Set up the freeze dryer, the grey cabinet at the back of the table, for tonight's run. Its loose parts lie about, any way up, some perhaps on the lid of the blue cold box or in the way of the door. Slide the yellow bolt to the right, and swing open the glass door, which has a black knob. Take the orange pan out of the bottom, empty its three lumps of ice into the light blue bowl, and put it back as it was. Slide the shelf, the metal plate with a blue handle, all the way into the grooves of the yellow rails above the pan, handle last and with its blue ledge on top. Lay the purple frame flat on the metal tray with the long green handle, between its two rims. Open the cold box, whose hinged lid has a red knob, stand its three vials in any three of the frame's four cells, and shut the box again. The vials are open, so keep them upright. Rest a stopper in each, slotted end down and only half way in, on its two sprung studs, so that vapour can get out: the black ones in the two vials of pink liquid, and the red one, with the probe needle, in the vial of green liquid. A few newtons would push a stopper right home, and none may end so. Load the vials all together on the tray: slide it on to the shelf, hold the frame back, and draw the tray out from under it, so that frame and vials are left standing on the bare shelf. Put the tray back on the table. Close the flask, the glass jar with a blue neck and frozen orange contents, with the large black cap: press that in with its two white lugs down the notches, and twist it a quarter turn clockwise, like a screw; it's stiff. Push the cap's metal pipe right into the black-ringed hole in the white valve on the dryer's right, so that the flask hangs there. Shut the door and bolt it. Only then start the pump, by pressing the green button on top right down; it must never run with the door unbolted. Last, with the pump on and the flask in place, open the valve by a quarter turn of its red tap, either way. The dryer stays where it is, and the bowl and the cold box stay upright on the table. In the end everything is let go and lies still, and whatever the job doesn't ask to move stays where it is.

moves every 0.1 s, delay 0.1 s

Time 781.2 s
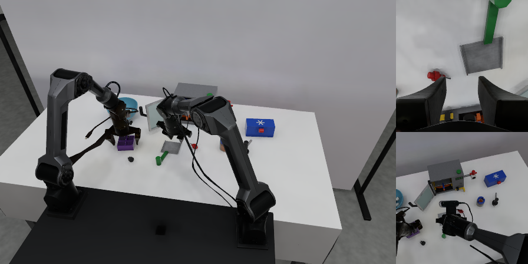C541 R480701470510595530409497541038 L422717486500599513400500503095

L502500504
L502500504
L502500503501500499494
L501500502501500499494
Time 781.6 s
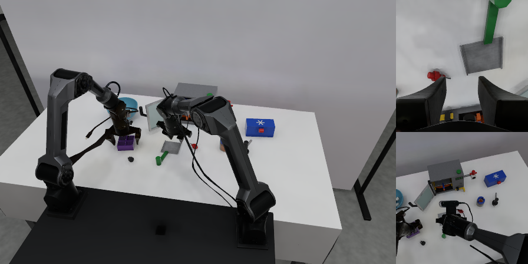C541 R480701470510595530409497541038 L422717487501599514400500503094

L500500501501500500488
L500500501500500500488
L500500500500500500488
L500500499500500500488
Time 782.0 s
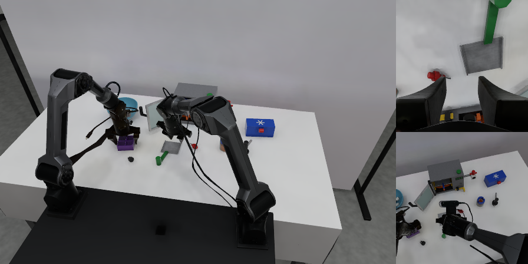C541 R480701470510595530409497541038 L422717487501599515400501503077

L500500499500500500488
L500500500500500500488
L500500500500500500488
L500500500500500500494
